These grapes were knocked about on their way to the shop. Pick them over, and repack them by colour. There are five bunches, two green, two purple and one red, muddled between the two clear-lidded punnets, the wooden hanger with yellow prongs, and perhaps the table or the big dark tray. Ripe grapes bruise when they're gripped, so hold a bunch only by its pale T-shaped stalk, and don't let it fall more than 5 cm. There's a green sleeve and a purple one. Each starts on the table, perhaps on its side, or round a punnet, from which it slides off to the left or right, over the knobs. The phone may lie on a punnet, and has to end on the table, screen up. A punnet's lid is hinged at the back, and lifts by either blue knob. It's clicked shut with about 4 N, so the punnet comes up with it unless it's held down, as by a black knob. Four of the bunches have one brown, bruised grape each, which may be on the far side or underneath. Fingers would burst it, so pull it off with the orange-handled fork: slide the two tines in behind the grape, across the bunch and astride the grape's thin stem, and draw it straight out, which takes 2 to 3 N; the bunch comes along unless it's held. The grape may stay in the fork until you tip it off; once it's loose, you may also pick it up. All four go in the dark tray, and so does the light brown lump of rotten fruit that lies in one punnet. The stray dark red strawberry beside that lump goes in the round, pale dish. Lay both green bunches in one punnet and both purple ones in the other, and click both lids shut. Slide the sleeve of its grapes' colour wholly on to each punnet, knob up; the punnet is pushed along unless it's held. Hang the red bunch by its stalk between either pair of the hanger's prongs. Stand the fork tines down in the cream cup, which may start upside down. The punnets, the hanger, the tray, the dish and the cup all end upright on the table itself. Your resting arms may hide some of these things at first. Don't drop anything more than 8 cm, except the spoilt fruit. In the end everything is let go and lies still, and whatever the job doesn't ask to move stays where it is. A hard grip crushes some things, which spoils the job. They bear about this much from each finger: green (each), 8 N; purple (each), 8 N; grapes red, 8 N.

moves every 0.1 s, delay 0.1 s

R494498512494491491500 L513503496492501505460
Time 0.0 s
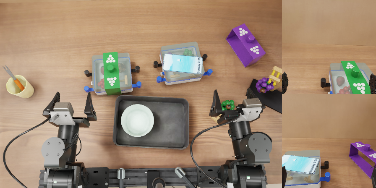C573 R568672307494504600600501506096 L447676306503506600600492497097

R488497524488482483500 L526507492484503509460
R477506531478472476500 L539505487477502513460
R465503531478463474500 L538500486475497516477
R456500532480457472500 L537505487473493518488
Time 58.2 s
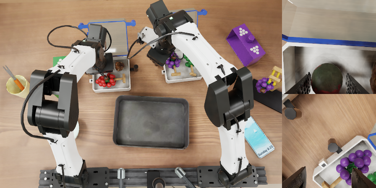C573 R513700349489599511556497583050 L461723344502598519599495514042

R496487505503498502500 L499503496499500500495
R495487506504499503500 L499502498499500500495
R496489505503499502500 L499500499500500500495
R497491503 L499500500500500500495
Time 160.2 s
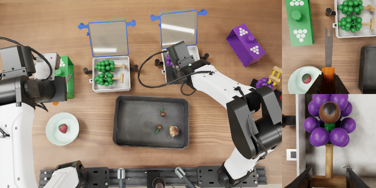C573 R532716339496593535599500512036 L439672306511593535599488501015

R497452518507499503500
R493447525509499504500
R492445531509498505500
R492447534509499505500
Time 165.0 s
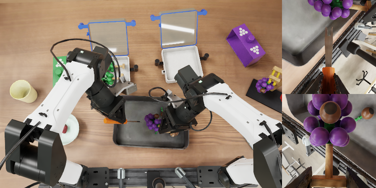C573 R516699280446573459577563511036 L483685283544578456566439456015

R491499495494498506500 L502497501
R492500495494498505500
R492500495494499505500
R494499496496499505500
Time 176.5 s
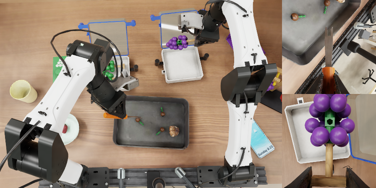C573 R545688358477597497505504600036 L483681286541580457563441450015

hold
hold
hold
R500509498501501500500
R502519497
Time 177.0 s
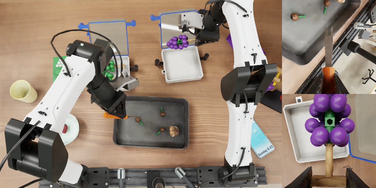C573 R545689359477597499505502600036 L483681286541580457563441450015

R504529491
R504526490501502500500
R504516492503502500500
R503510493
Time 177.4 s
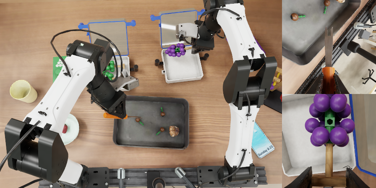C573 R546706357478597496505505600036 L483681286541580457563441450015

R502508495
R502509496502501500500
R503510495
R504512495500500501500
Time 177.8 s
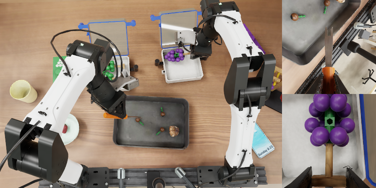C573 R546713357478597497505505600036 L483681286541580457563441450015

R505509495
R506505497500500501500
R505504496
R504504495
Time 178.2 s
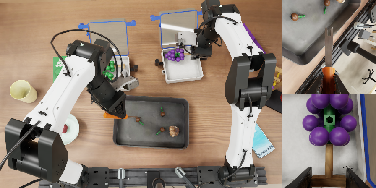C573 R547715358477597498505504600036 L483681286541580457563441450015

R502503494
R502503494
R502503494499501500524
R502503494499501500524
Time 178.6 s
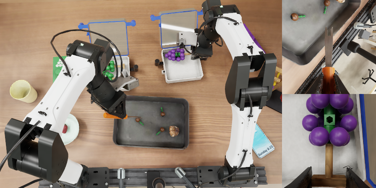C573 R547716357477597497505504600048 L483681286541580457563441450015

R501499496500500500512
R500495499
R500493501
R500493501
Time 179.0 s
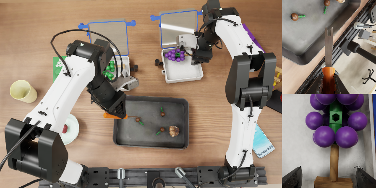C573 R548718356477597495505506600059 L483681286541580457563441450015

R500492502
R500493502
R499485504503500501500
R499476506504500501500
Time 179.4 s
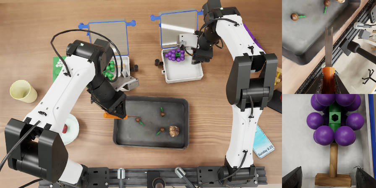C573 R548716356477597497505504600059 L483681286541580457563441450015

R499459507505501501500
R498444509506501501500
R506436500507510503512
R514435488506518504512
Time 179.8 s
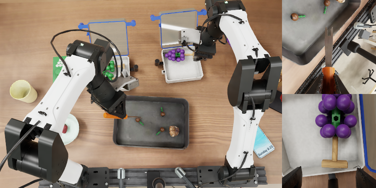C573 R548702356477597501506501600066 L483681286541580457563441450015

R526433478506529506506
R533436474506536507500
R541447470507545507500
R547457470509550507500
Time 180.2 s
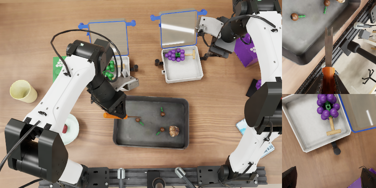C573 R560678349476595521538489592071 L483681286541580457563441450015

R550474466507554509500
R551487465507556510500
R550501463506556511500
R550508463506556511500
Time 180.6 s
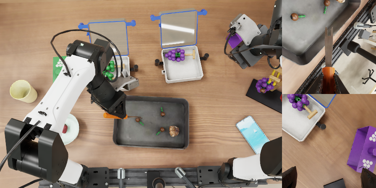C573 R577668338487587547581482556071 L483681286541580457563441450015

R549514465506555512500
R548518467506554513500
R548523468505553513500
R549526468505553513500
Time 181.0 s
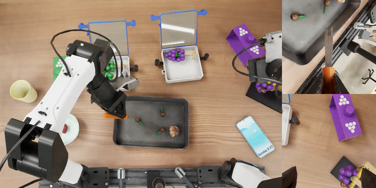C573 R594671327507581559599489504071 L483681286541580457563441450015

R547525469506550512500
R545524470506548511500
R530517480503533508500
R517511490501520505500
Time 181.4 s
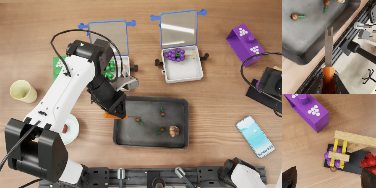C573 R607676318526578557591500459071 L483681286541580457563441450015

R508507497499510502500
R506506499499507501500
R505506499498505501500
R504506499498504501500
